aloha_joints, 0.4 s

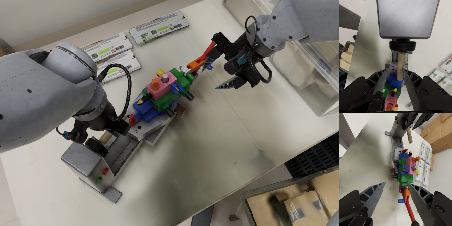R joints 55 -68 -107 -102 54 -43 11, 421 -255 221, 26 47 -84, 86 29 42, 51. L joints -36 -84 57 -89 58 -40 20, 431 6 180, 0 -18 -98, 85 51 -9, 33. Camera 117 23 809, 41 -21 -89, -47 -89 0
[-0.622, -1.461, 0.986, -1.547, 1.020, -0.706, 0.346, 0.40, 0.962, -1.185, -1.862, -1.777, 0.936, -0.748, 0.194, 0.62]

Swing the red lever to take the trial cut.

[-0.670, -1.568, 0.931, -1.604, 0.831, -0.692, 0.219, 0.41, 0.872, -1.175, -1.841, -1.524, 1.137, -0.767, 0.470, 0.63]
